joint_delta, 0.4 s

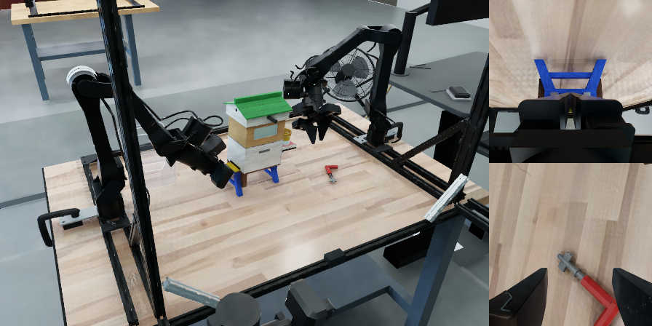R joints -28 90 49 -52 -46 -33, -2 -202 110, -66 31 -68, 75 19 -63, 35. L joints 0 86 23 24 -5 -4, 12 116 64, 8 -77 -64, 99 10 0, 0. Camera -937 524 731, 76 -38 -52, -44 -90 0

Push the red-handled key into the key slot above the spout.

R528477414575551105503 L500500500500500500501
